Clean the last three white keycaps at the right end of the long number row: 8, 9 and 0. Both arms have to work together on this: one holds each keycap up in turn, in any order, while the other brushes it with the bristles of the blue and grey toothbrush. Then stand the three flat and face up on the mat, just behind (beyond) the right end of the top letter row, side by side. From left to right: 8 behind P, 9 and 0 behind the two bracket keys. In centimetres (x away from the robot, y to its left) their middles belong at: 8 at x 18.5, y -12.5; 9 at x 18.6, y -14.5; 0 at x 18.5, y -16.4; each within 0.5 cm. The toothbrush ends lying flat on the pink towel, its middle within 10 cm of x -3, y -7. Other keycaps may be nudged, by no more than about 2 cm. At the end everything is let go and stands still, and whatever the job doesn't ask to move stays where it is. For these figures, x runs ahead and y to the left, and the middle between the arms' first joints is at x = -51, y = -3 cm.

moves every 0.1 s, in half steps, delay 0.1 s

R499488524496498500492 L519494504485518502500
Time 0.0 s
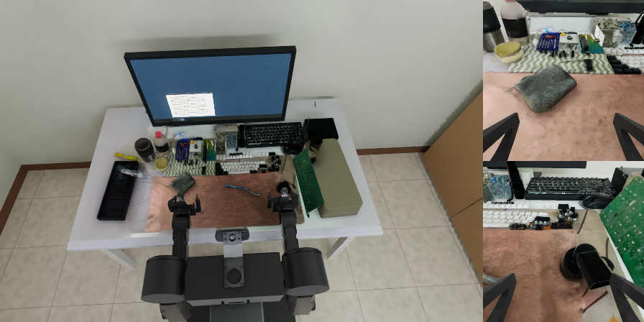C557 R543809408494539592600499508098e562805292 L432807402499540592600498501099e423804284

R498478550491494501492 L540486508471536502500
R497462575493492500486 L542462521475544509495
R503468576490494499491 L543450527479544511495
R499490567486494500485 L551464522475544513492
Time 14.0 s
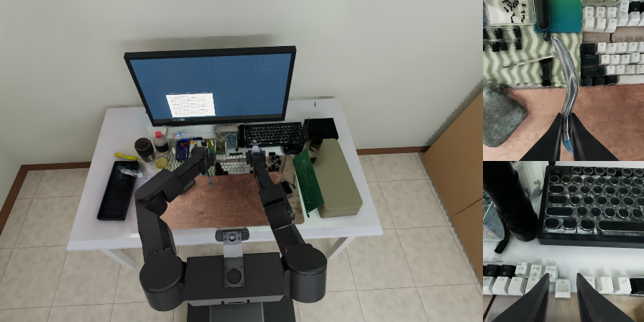C557 R513818474492563578599499510028e544772366 L453801439504598519600496500010e408738370

R488496500
R491496501
R495496503
R498498501
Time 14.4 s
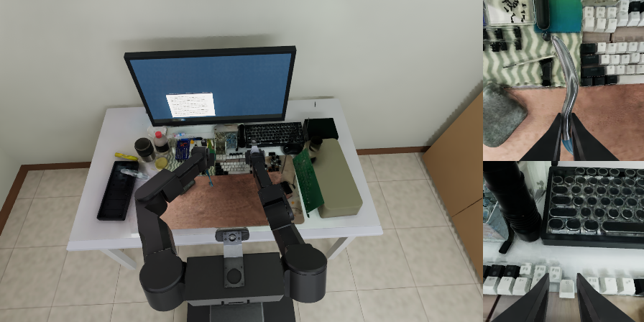C557 R512817474492563578599499511028e543772366 L453801439504598519600496500010e408738370

hold
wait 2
R503502498
R511504498
R513506499
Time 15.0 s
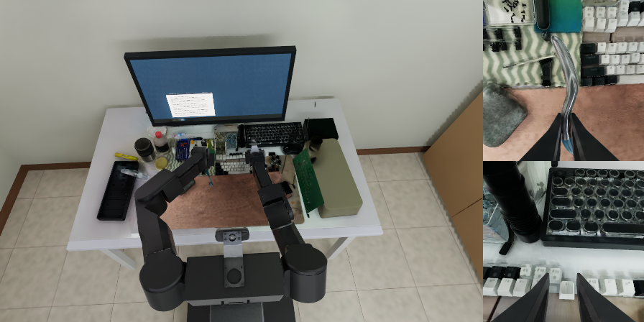C557 R512817474491563577599500511028e543772366 L453801439504598519600496500010e408738370

R513506499
R512506497
R513506499
R513504499
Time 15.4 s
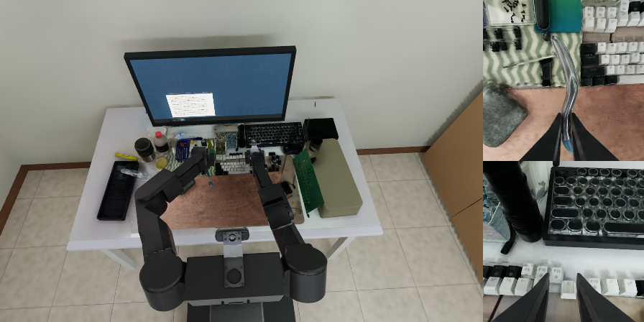C557 R512818474491563577599500511028e543772366 L453801439504598519600496500010e408738370

R512500500
R510498501
R501496502
hold
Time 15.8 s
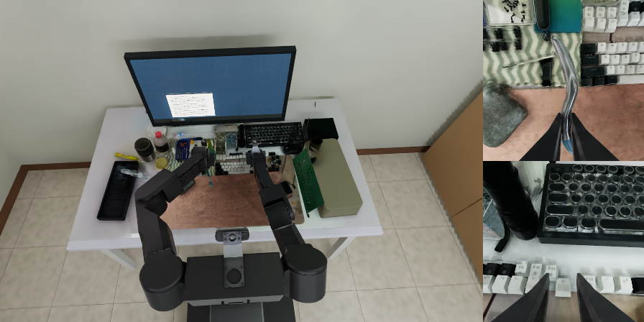C557 R513818474492563577599499511028e544773365 L453801439504598519600496500010e408738370

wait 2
R498506497
R500514493
R500522488
R500528486
R500524488
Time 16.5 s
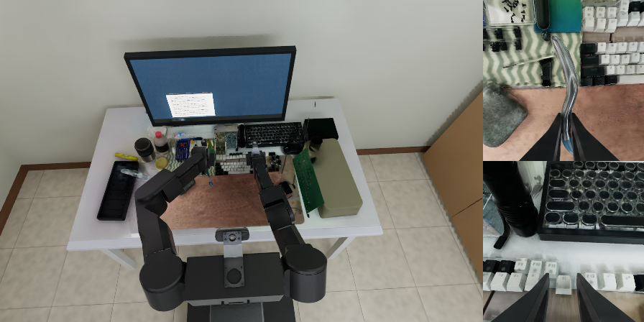C557 R513821472492563578599500511028e544774365 L453801439504598519600496500010e408738370

R501518490
R500514493 Le500486504
R500514493 Le500486504
R500508496 L492496503
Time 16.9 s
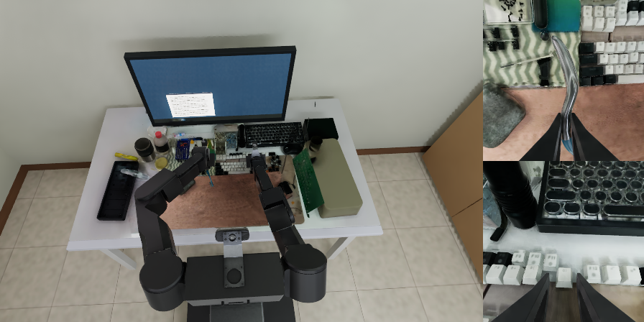C557 R513823471492563578599500511028e544775364 L454801439504598519600496500010e408737371

R500506496 L496500500
R501506497500500500495
R499506498500500500495
R501506497497500499492
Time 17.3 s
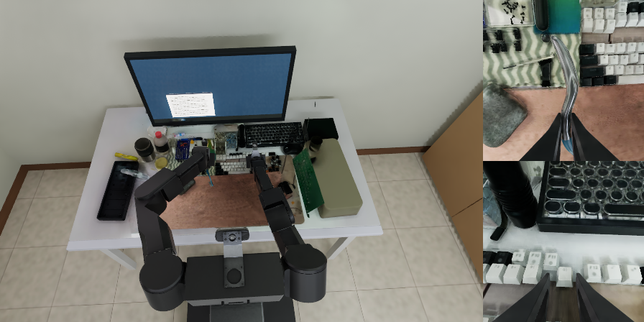C557 R513822471492562578599500511024e544775363 L454801439503598519600497500010e408737371

R501506497497500499492
R500504500500500500492
R500502500500500500493
R499504498500500500493
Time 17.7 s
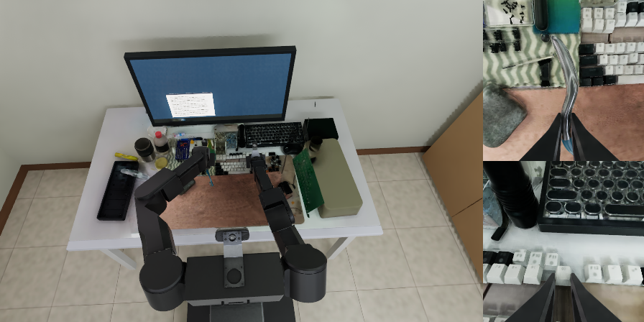C557 R513822471491562578599500511016e544775363 L454801439504598519600496500010e408737371

R499504498500500500495
R499504498497500499495
R500494504497500499506 L492498510502482496491
R500482512 L486498518504466491491
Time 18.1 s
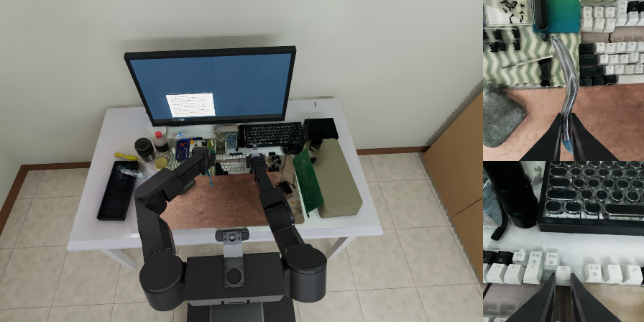C557 R513823471491563578599500511016e544774364 L453801440502598520600497505010e408737371

R501466521 L489500521505464485491
R498448532 L489508521505462485491
R486436508511500503500 L495516515504462483491
R477440479518500503500 L500516514503464482491
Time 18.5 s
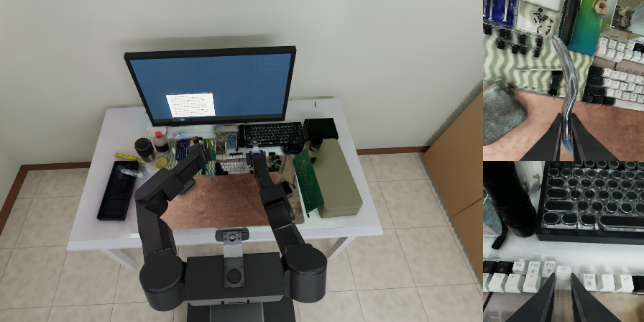C557 R513815475493563577600499510016e545775363 L449799445505596527594487530010e408739370

R462458446524496504500e519572436 L500510514504470483491
R463468436526496500500e518566435 L498510513505474485491
R461454442531494500500 L501512509502476485491
R472452470523496502500 L504514502500486488491
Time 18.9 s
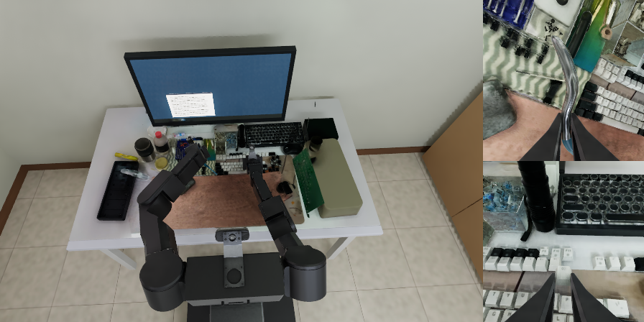C557 R506812461490551585599500511016e546785353 L447799448508594534585476547010e409745369

R467460466525496503500 L501514506503482489491
R463466455535498504500 L500512512505472485491
R462480453525496503500 L506516506502478485491
R457498446523494502500e500528458 L507516507504478483491
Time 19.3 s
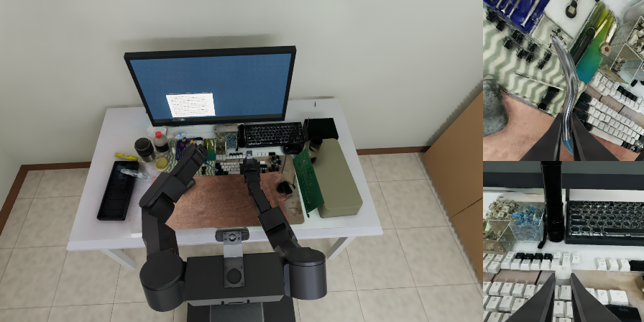C557 R503810454489537592599500511016e546791345 L446798450509592539576468556010e410749367

R457476454538496505500e500526458 L498514513507470481491
R454468453536494506500 L501516513509466476491
R466490453526496505500 L506518513509466476491
R473484479515496502500 L508520514509466476491
